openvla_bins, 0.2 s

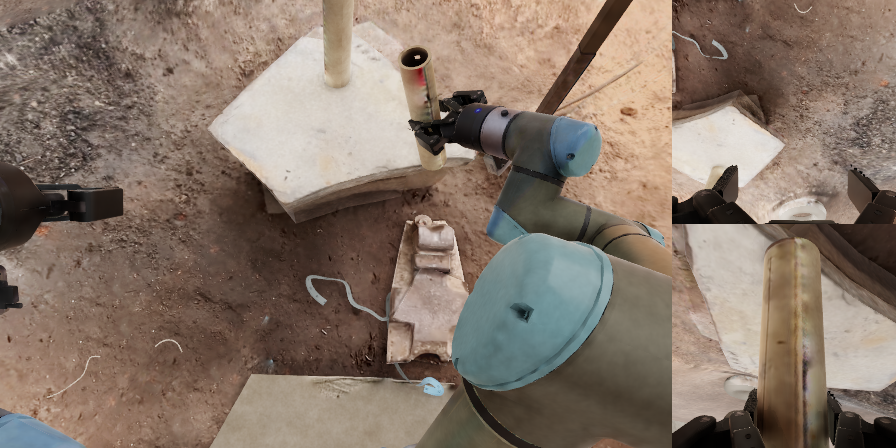R 162 -201 896, -53 -32 78, -69 71 -17, 52. L -284 -31 526, 0 -12 99, -100 -4 0, 88. Camera 907, 0 -38 -92

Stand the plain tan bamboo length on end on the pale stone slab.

78 117 127 138 117 146 37 128 128 128 128 128 128 255
